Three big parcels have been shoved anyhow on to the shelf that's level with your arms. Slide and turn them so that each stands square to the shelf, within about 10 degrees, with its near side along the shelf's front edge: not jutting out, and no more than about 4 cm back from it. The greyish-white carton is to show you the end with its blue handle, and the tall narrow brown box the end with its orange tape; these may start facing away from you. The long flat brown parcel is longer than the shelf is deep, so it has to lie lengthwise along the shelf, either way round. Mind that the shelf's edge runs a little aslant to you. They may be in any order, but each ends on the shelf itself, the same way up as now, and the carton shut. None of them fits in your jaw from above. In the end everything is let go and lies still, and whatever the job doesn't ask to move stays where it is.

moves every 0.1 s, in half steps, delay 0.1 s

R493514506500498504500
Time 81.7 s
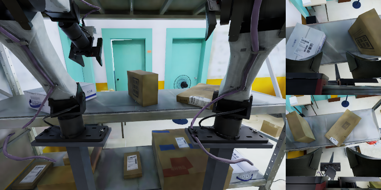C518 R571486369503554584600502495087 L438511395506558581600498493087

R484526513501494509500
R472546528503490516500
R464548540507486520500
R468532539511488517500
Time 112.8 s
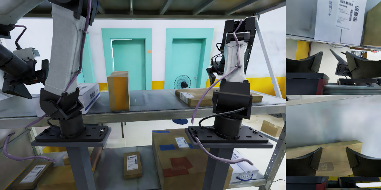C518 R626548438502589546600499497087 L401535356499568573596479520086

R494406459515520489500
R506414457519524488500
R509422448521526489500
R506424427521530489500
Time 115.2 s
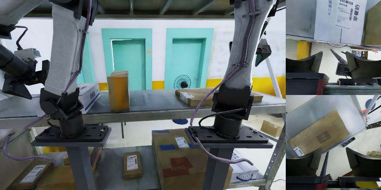C518 R625514394533574558590494456087 L401536355499569573596480519086

R490478470500508496500
R490482475501506496500
R493480480502506494500
R492478482502504494500
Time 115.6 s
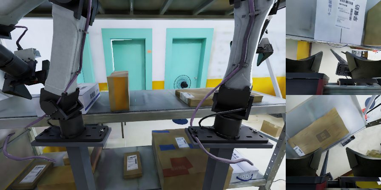C518 R625514392534575557589494455087 L401536355499569573596480519086

R491478484502504494500
R491478484504504495500
R492480486504504495500
R495492492
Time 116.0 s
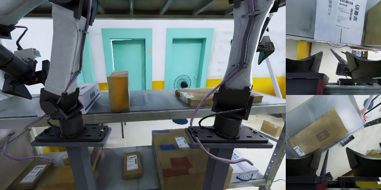C518 R624511391535574557589493454087 L401536355499569573596480519086

R498504495
R500510500
R500508500
R501504503
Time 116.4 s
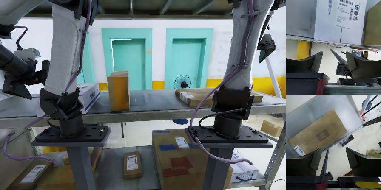C518 R624510389537573557588492453087 L401536355499569573596480519086

R501504503
R501504503
R501504503
R501504503
R501504503
R501504503
R501504503
R501504503
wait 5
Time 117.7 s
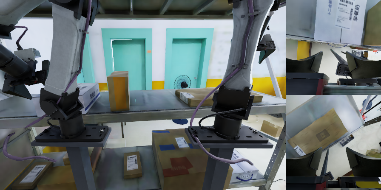C518 R624511389537574557588493453087 L401536355499569573596480519086

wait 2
L501508503499504504500
L502516505497506507500
L502532511494510515500
L497544514493512523500
L492544514493510525500
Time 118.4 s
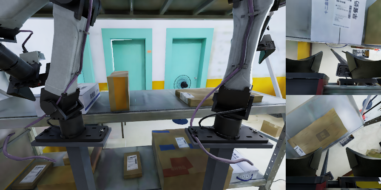C518 R624511389536574557588493453087 L404539357501570572597483515086

L484540513495508526500
L474522529496502522500
L472510547498498516500
L469498554499498513500
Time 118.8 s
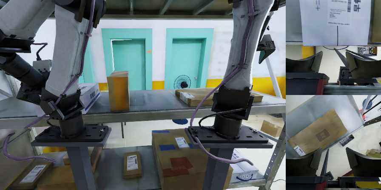C518 R624511389536574557588493453087 L405546360500572570599491508086

L465494553500496511500
L464496544499494508500
L466496545500496506500
L468492539502496505500
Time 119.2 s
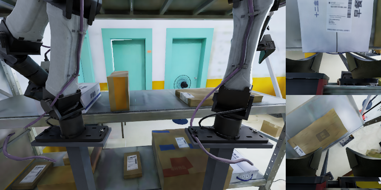C518 R624511390537573557588493453087 L405547367500573568600494507086

L465486536503496508500
L465480530505496508500
L463478524507498511500
L464478521507498511500
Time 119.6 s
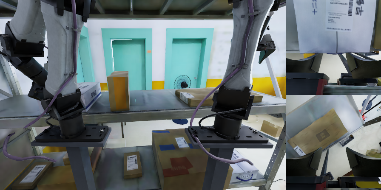C518 R624511390537573557588493453087 L405548370501575567599492507086

L465478519507498511500
L465478519507498511500
L465478519507498511500
L471474502507498509500
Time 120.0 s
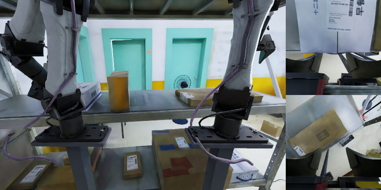C518 R624511390537573557588493453087 L403547370500574567600493507086

L483474483506498507500
L495466473505496504500
L508456467508494501500
L521436472510490497500
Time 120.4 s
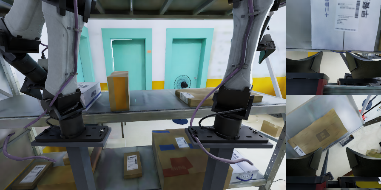C518 R624511390537573557588493453087 L398543369492572569599500511086

L528424476508486495500
L529404498505476493500
L527392513499466491500
L528398523495460490500
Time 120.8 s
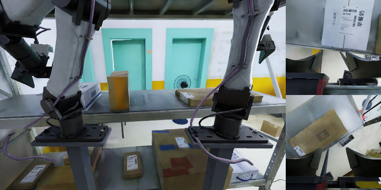C518 R624511390537573557588493453087 L396528369481566572598506519086

L524412522494454487500
L519448507494456483500
L511470493494460483500
L505498481491468484500
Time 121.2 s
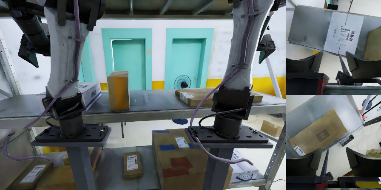C518 R624511390537573557588493453087 L399510377472563572594506532086

L506510479490478488500
L506518479489486489500
L508518479490492492500
L507516481489494494500
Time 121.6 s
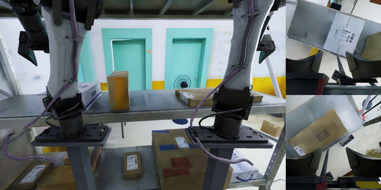C518 R624511390537573557588493453087 L399508377467564569591503541086

L506516483491496495500
L506512485493496495500
L504508491495498496500
L502506494
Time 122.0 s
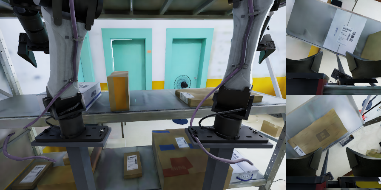C518 R624511390537573557588493453087 L399510375468567566591502542086

hold
hold
hold
hold
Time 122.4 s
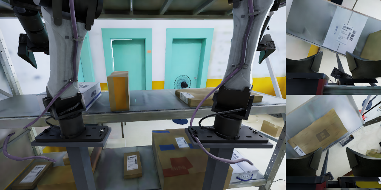C518 R624511390537573557588493453087 L400510375468568565590502543086

hold
hold
hold
hold
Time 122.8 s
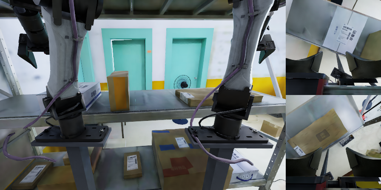C518 R624511390537573557588493453087 L400511375468568565590501543086

hold
hold
hold
hold
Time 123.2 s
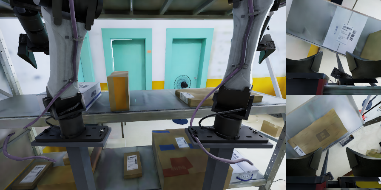C518 R624511390537573557588493453087 L400511375468569565590501543086

hold
hold
hold
hold
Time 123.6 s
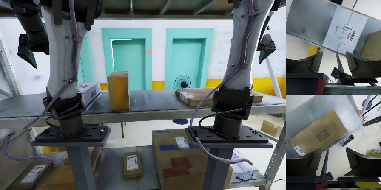C518 R624511390537573557588493453087 L400511375468569565590501543086

done
